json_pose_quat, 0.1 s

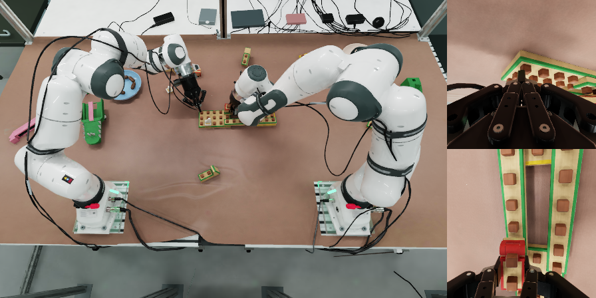R 427 -40 66, 24 24 -94, -97 2 -24, 32. L 433 117 40, -61 -30 -73, 46 -89 -1, 0. Camera -268 -27 1087, 42 2 -91, 0 -100 -2
{"right": {"position": [0.427, -0.040, 0.066], "rotation": [0.170, -0.698, 0.695, -0.001], "gripper": 0.032}, "left": {"position": [0.433, 0.117, 0.040], "rotation": [0.080, 0.903, 0.221, -0.359], "gripper": 0.000}}

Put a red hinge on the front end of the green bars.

{"right": {"position": [0.433, -0.036, 0.060], "rotation": [0.159, -0.700, 0.697, 0.002], "gripper": 0.000}, "left": {"position": [0.432, 0.115, 0.018], "rotation": [0.081, 0.901, 0.234, -0.357]}}
